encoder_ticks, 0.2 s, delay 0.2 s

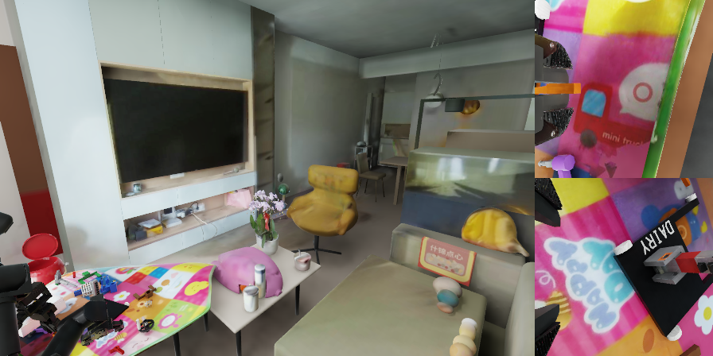R joints 17 -39 17 -129 4 50 40, 301 -150 26, 28 50 -82, 86 -50 -1, 82. L joints -28 38 -84 -131 -77 11 -96, 213 42 64, 22 2 -97, -24 97 -4, 12. Camera -243 -1218 1021, 89 39 -24, 41 -91 0
2236,1601,2245,577,2099,2621,2502,82,1727,2480,1091,562,1169,2171,954,12

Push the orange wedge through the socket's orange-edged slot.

2236,1601,2245,577,2099,2621,2502,82,1664,2364,1093,655,1210,2111,927,0
